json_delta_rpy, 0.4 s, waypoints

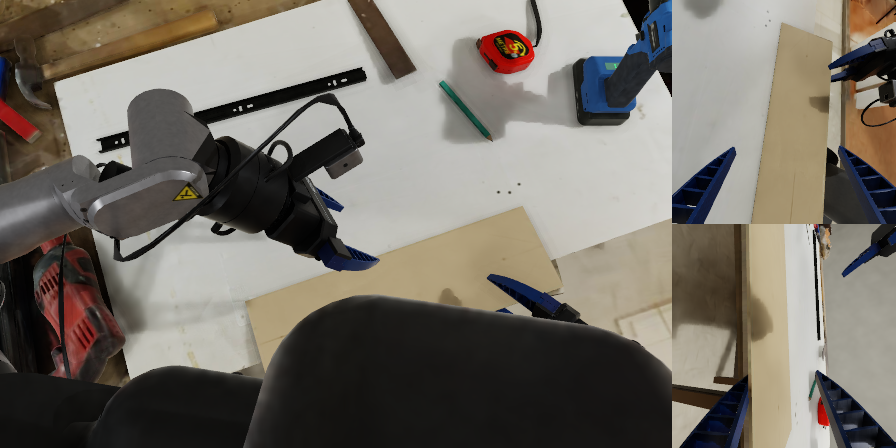R 227 -193 64, 53 76 -38, 39 18 90, 60. L 263 26 155, -4 -68 -73, -70 -51 51, 102. Camera 122 24 868, 21 3 -98, 14 -99 0

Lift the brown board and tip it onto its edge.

{"right": {"position": {"x": 0.5, "y": -0.6, "z": 9.9}, "rotation": {"roll": 0.0, "pitch": -0.1, "yaw": 0.3}, "grip": 0.12}, "left": {"rotation": {"roll": 0.1, "pitch": 0.0, "yaw": 0.0}}}
